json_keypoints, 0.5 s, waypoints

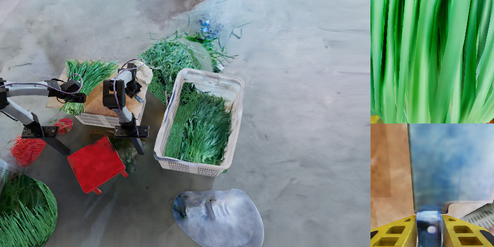R 239 -284 418, 8 6 -99, 72 -70 2, 22. L 199 55 443, 43 -4 -90, -9 -100 0, 59. Camera -612 -613 1703, 45 0 -89, 0 -100 0
{"right": {"points": [229.2, -291.2, 537.1, 224.1, -269.7, 417.3, 254.0, -298.9, 418.1]}, "left": {"points": [148.2, 59.6, 551.2, 195.8, 15.6, 442.7, 202.9, 94.5, 442.7]}}

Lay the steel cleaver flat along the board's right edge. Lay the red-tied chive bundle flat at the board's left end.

{"right": {"points": [180.0, -257.1, 531.2, 187.1, -244.7, 411.7, 191.8, -264.2, 411.6]}, "left": {"points": [189.3, 163.2, 534.1, 233.9, 142.8, 422.7, 235.5, 182.7, 423.2]}}
